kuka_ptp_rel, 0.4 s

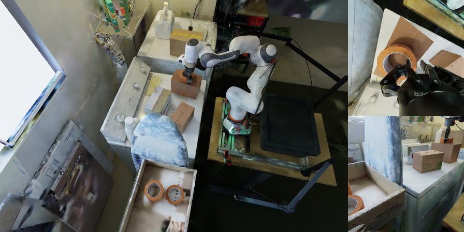R joints 63 -66 -62 -136 -55 93 1, 410 -132 178, 3 3 -100, -41 91 1, 44. Camera 277 834 1257, 13 -50 -85, -97 -24 -1

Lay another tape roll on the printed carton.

PTP_REL {A1 -0.02, A2 0.85, A3 6.73, A4 2.23, A5 5.18, A6 -4.28, A7 1.35}
GRIP(52.2)
